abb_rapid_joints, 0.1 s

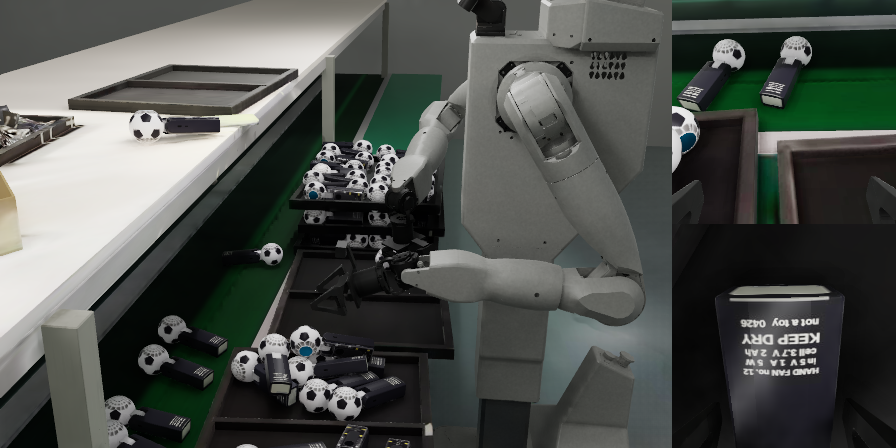R joints -46 -56 93 125 37 -30 81, 271 -168 39, -10 -13 -99, 70 70 -17, 66. L joints -31 4 4 -126 3 26 1, 444 257 141, 93 1 -36, 0 -100 -3, 89. Camera 195 1792 880, 13 -93 -34, -99 -14 0
T_ROB_R: MoveAbsJ [-45.7,-56.2,92.9,124.5,37.1,-30.0,81.4], vmax, fine, tool0;
T_ROB_R: g_MoveTo 65.8;
T_ROB_L: MoveAbsJ [-31.1,4.0,3.7,-126.0,3.3,25.8,0.6], vmax, fine, tool0;
T_ROB_L: g_MoveTo 89.0;

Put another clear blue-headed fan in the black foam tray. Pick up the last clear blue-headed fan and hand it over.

T_ROB_R: MoveAbsJ [-45.7,-56.2,92.9,124.6,37.1,-29.9,81.4], vmax, fine, tool0;
T_ROB_R: g_MoveTo 72.2;
T_ROB_L: MoveAbsJ [-31.3,4.1,3.9,-126.0,3.4,25.6,0.7], vmax, fine, tool0;
